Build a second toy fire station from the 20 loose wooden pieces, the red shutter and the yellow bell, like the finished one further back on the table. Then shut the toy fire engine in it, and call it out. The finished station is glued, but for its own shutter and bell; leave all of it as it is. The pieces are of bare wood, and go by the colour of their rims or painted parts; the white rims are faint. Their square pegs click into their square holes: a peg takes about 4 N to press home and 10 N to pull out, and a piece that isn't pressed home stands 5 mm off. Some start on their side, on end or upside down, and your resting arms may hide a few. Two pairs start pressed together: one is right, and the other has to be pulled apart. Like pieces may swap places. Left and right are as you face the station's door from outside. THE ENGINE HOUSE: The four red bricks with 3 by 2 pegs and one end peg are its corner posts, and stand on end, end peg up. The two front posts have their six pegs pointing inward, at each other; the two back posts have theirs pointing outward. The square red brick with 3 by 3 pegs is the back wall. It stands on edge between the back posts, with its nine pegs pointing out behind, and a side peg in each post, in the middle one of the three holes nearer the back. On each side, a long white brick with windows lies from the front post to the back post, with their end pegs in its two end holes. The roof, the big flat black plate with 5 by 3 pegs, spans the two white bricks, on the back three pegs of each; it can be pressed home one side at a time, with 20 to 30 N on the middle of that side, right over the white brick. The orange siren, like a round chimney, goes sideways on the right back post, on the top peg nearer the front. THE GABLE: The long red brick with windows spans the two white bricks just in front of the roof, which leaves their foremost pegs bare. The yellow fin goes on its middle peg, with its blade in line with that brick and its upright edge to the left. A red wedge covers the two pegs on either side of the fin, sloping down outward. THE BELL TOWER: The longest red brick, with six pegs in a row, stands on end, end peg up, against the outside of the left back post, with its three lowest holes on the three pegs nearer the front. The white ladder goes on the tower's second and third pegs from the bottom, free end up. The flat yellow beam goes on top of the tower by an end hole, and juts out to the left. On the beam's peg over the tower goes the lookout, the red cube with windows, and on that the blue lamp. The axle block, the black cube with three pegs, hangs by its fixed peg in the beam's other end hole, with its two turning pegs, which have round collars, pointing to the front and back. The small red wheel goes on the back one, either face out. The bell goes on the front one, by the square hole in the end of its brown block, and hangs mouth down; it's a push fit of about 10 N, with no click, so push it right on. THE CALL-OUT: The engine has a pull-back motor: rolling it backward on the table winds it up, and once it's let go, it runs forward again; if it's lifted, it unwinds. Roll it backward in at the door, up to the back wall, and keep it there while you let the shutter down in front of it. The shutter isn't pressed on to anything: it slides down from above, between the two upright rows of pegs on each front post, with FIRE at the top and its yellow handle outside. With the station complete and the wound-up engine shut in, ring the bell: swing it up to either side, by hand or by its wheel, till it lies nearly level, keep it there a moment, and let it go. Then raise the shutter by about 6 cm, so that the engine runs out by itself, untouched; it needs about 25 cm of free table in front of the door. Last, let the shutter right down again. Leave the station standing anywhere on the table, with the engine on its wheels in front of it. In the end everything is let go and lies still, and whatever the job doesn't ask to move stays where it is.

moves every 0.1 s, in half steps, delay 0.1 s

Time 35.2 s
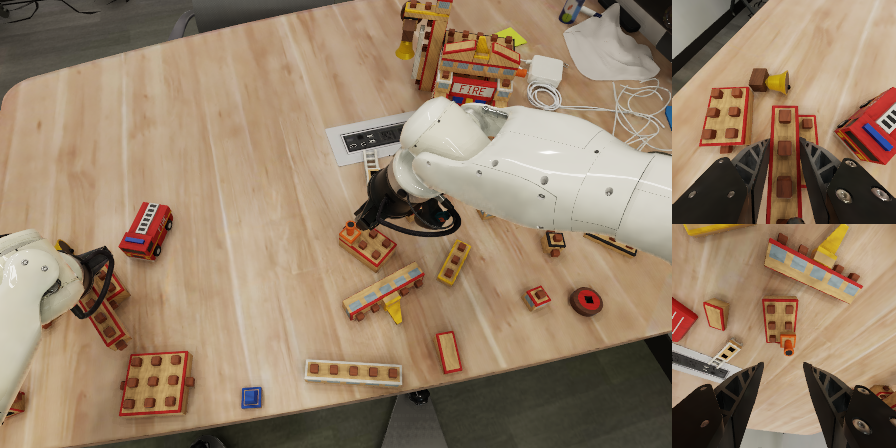C559 R512652349471593523436499423045e582565280 L384672324466586537574500567031e399613224

L510520492
L510520492497502497490
L510522492495502497490
L511522490495502497490
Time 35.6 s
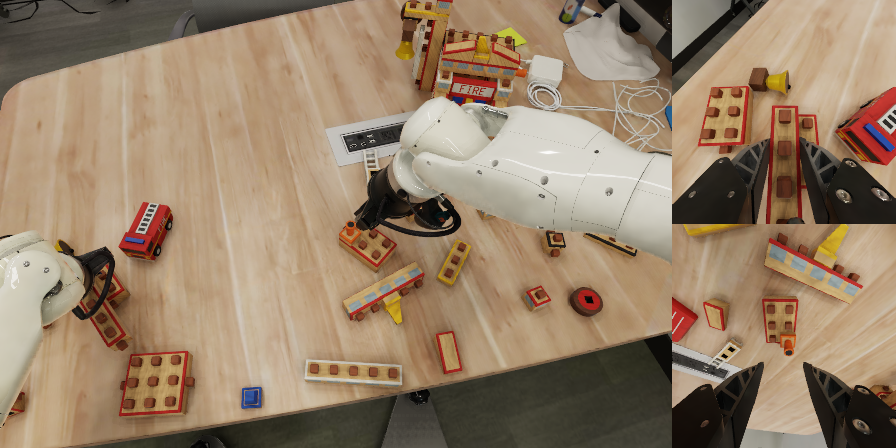C559 R512652349471593523436499423045e582565280 L384673324466586537574500568031e399614224

L513522491
L510518492
L510516492
L510516492
L510516492
L510516492
L510516492
L505508497498500500490
L500498502
hold
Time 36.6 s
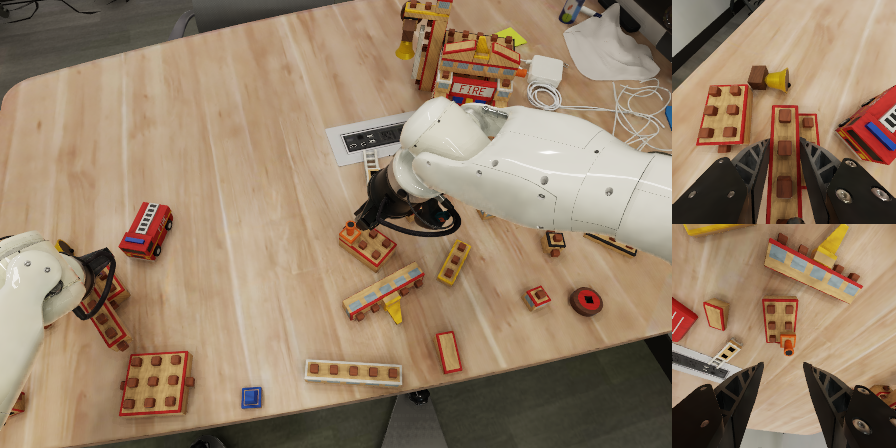C559 R512652349471593523436499423045e582565280 L384673324466587537574500568031e399614224

hold
hold
hold
L502500500500500500515
L502500499500500500515
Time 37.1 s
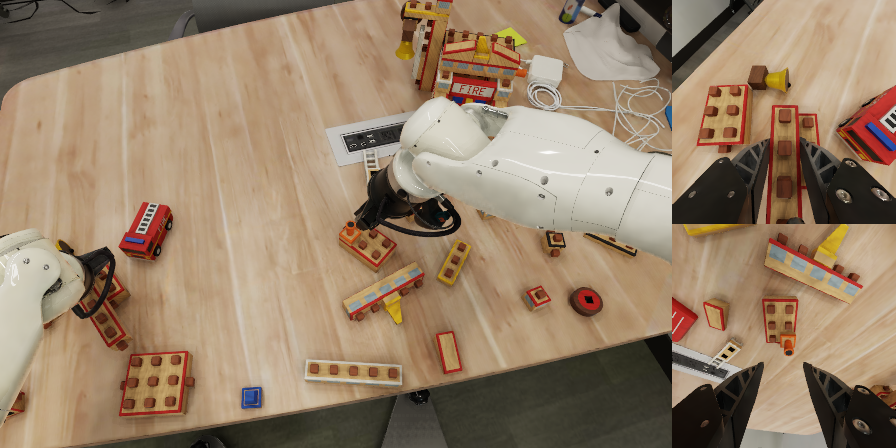C559 R512652349471593523436499423045e582565280 L384673324466587536574501567031e399614224

L502500500502500500513
hold
hold
hold
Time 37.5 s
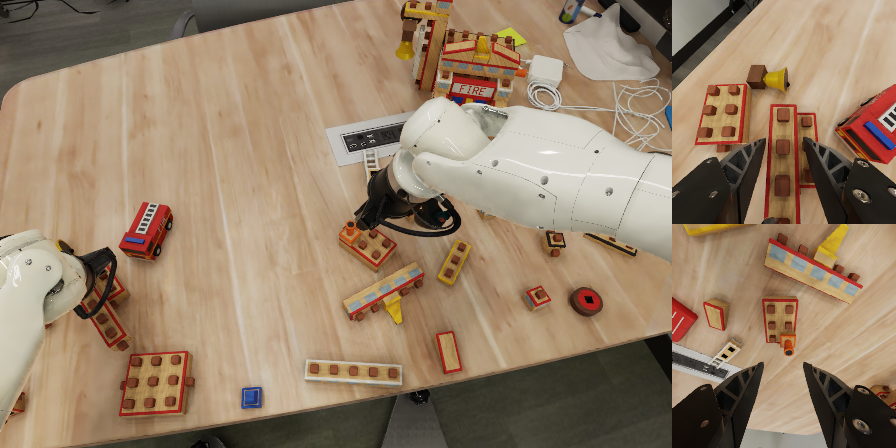C559 R512652349471593523436499423045e582565280 L385673324466587537574500567045e399614224

hold
R483502486501496502540 L503490495
R467506474501490504540 L506480491
R444512452502484509532 L513462487
R428514440504482511512 L517452481500502500500
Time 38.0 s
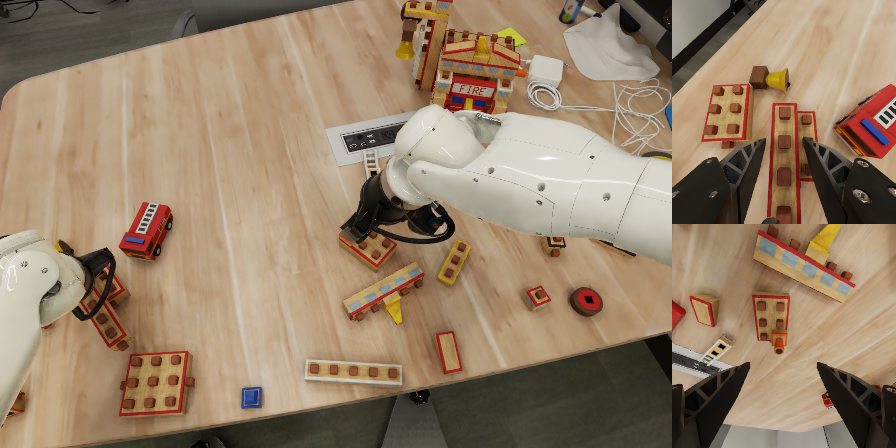C559 R507652345467592523440498420083e582565280 L385670323466587536574501568045e398613223

R414520422502476511500 L510442484499516506500
R405520418503474513500 L500438484496530509500
R399522414503474513500 L488442489495538513500
R402522413503474513500 L482448496496542516500
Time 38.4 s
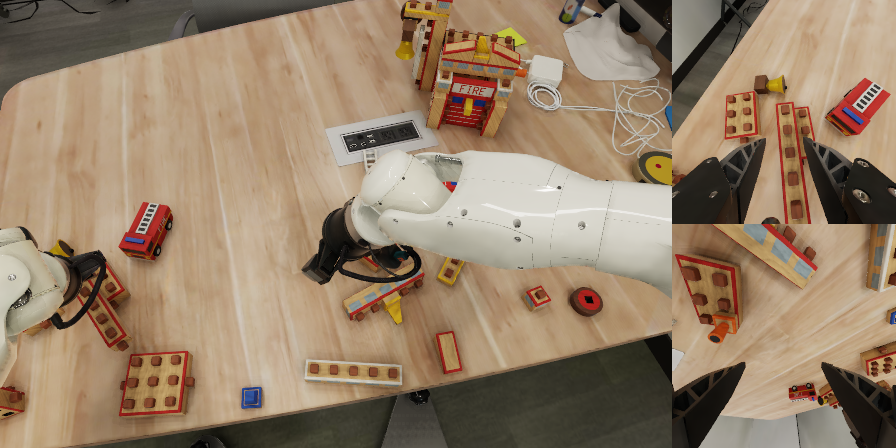C559 R489656330456588519454496411090e580568281 L387660319468586539583506555045e393610219

R401520415505472514500 L482462496497536514500e466452480
R401522415505472514500 L484470496495528511500e469450484
R402522413503474513500 L486478497496518509500
R402522413503474513500 L494486499499512506500
